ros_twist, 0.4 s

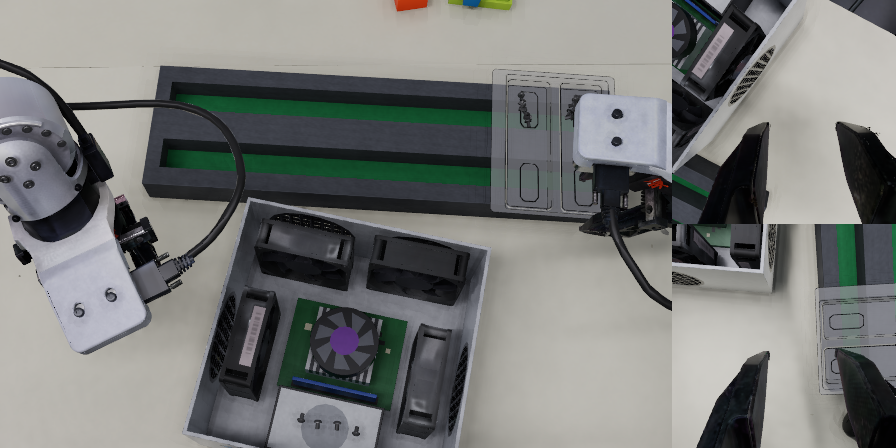R 327 -149 146, 4 46 -89, 100 -9 0, 38. L 238 193 146, -29 -17 -94, -47 88 -2, 37. Camera 89 35 721, 34 1 -94, 4 -100 0

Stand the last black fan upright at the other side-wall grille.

right_twist: {linear: {x: 0.000, y: 0.000, z: 0.000}, angular: {x: 0.00, y: 0.00, z: 0.00}}
right_gripper: {position: 0.037}
left_twist: {linear: {x: 0.002, y: 0.028, z: 0.008}, angular: {x: 0.00, y: 0.05, z: 0.21}}
left_gripper: {position: 0.037}
